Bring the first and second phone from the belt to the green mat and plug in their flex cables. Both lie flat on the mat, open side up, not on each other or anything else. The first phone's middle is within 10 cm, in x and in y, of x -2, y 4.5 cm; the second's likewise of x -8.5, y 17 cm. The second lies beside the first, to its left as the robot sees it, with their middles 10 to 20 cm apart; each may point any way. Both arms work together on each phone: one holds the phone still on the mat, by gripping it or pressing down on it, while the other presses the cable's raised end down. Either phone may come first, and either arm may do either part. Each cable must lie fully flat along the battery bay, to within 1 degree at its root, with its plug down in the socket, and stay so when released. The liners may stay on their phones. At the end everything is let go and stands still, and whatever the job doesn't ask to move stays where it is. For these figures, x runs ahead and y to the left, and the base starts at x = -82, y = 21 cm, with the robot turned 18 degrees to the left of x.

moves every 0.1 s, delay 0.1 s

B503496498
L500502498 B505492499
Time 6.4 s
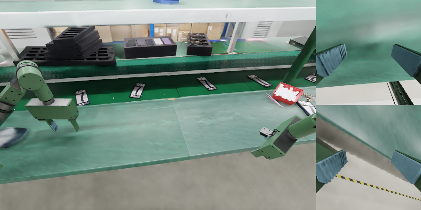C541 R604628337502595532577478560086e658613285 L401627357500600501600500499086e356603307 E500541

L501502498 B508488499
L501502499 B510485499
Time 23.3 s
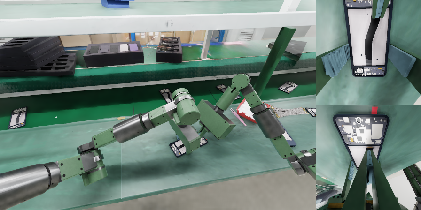C542 R537634347459589480544500410000e613616311 L524639343516598508542501409071e442605315 E500541

R501505500
R500504500
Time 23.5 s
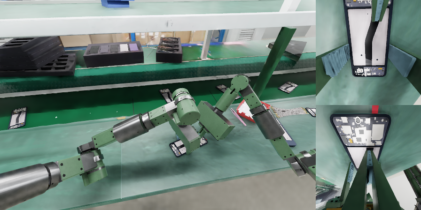C542 R536635347459589480544500410000e613616311 L524639343516598508542501409071e442605315 E500541

R500504500
R500503500
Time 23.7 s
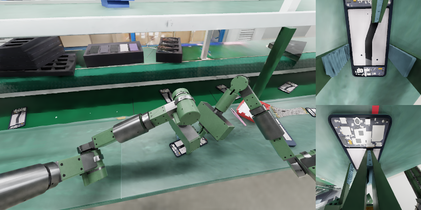C542 R536636347459589480544500410000e613617310 L524639343516598508542501409071e442605315 E500541

R500503500
R500503500
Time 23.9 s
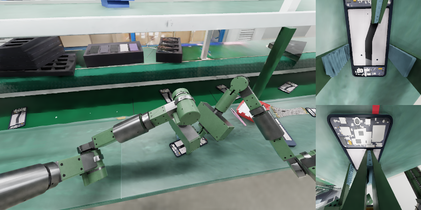C542 R536637347459589480544500410000e613617310 L524639343516598508542501409071e442605315 E500541

R500503500
R500503500
R500500500
hold
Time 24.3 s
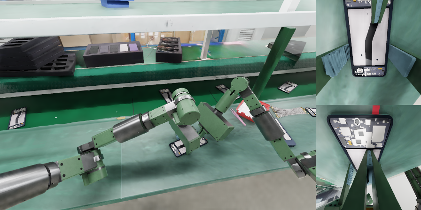C542 R536637347459589480544501410000e613617310 L524639343516598508542501409071e442605315 E500541

R500500500
R501499500
hold
R501493501
R502485501
R508478504
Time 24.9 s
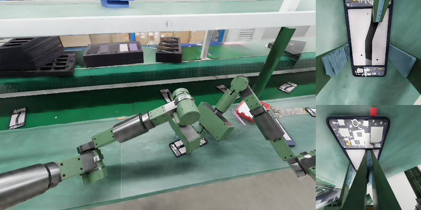C542 R537636347459589480544500410000e613616311 L524639343516598508542501409071e442605315 E500541

R513473507
R507484504
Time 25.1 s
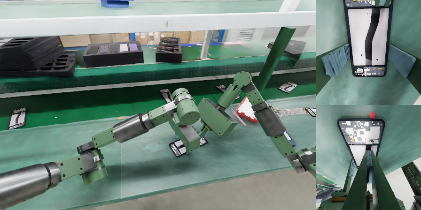C542 R538632347460589480544500410000e613615312 L524639343516598508542501409071e442605315 E500541

R502496501
hold
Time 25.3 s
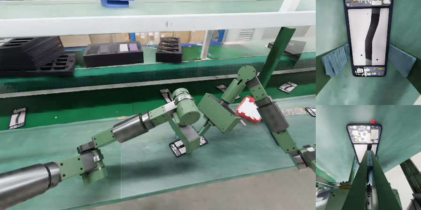C542 R540627349459589481544500410000e614612314 L524639343516598508542501409071e442605315 E500541

hold
hold
L500499500500500500517
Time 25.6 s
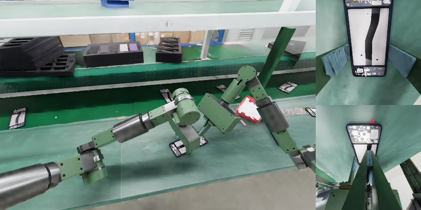C542 R540627349459589481544500410000e614612314 L524639343516598508542501409071e442605315 E500541

L500499500500500500517
L500500500500500500513
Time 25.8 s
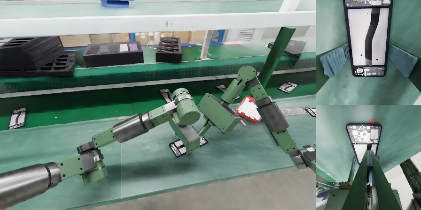C542 R540627349459589481544500410000e614612314 L524639343516598508542501409080e442605315 E500541

hold
L500494500
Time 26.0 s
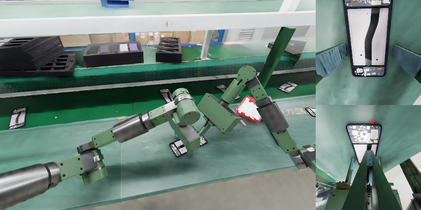C542 R540627349459589480544500410000e614612314 L524639343516598508542501409087e442605315 E500541

L500487500
L490479502
